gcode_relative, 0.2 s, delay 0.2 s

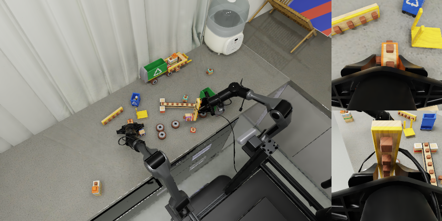R 323 -73 183, 34 78 -53, 87 -48 -15, 31. L 544 271 22, 68 -22 -70, -32 -95 0, 42. Camera -135 486 1302, 43 -30 -85, -58 -81 0

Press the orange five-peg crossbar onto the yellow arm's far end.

T1 G91 G1 X3.9 Y2.7 Z1.4 A-2.4 B-6.7 C4.4 S0.0
T2 G91 G1 X-0.1 Y0.9 Z22.1 A1.6 B-0.9 C-1.2 S0.0
